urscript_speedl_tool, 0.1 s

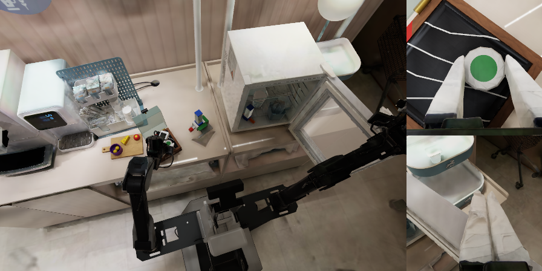R 650 643 408, 42 35 84, 89 -1 -45, 0. L -194 1076 465, 21 71 67, 95 0 -31, 43. Camera 1136, 0 90 43, 100 0 0

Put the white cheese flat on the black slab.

speedl(in_tool([0.000, 0.000, 0.000, 0.00, 0.00, 0.00]), a=5) # right
rq_move(255) # right
speedl(in_tool([0.000, 0.000, 0.000, 0.00, 0.03, -0.06]), a=5) # left
rq_move(109) # left
